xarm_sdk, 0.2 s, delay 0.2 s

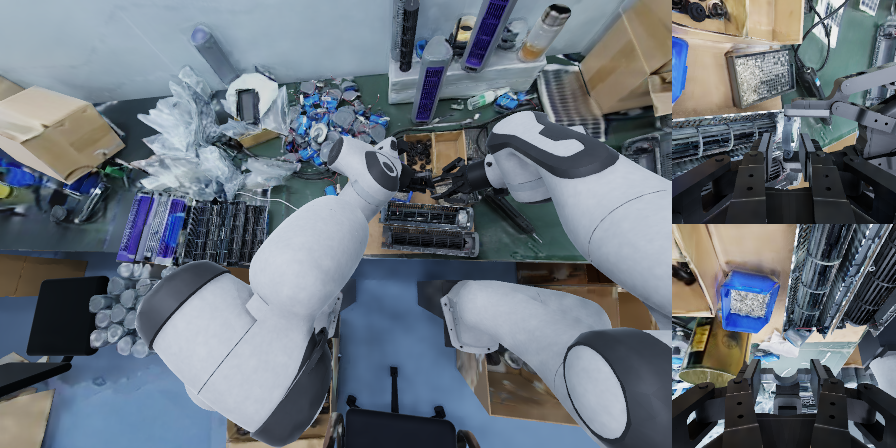R 330 -132 194, 0 71 -71, -100 0 0, 38. L 328 -98 207, 0 -70 -71, 1 -71 70, 23. Camera 47 31 939, 22 18 -96, 4 -98 -17
right.set_servo_cartesian([329.6, -132.4, 194.0, -179.8, 44.9, -90.0])
right.set_gripper_position(383)
left.set_servo_cartesian([327.8, -97.6, 207.4, 135.5, 0.7, 0.3])
left.set_gripper_position(225)

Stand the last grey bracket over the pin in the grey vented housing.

right.set_servo_cartesian([329.5, -132.3, 194.1, -179.8, 44.9, -90.0])
right.set_gripper_position(2)
left.set_servo_cartesian([332.8, -102.2, 204.4, 135.1, 0.0, -0.1])
